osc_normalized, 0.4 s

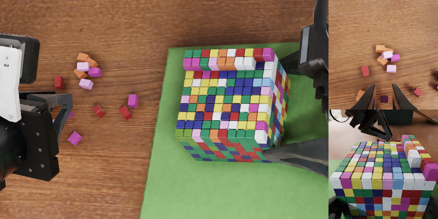R 326 10 28, -2 99 -14, 100 2 0, 81. L 332 242 28, 75 -10 -66, -14 -99 0, 18. Camera 25 -203 698, 37 41 -83, 18 -91 -37

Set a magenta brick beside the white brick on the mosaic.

[0.000, 0.000, 0.000, 0.000, 0.000, 0.000, -0.65, 0.001, 0.000, -0.001, 0.000, 0.000, 0.000, 0.62]
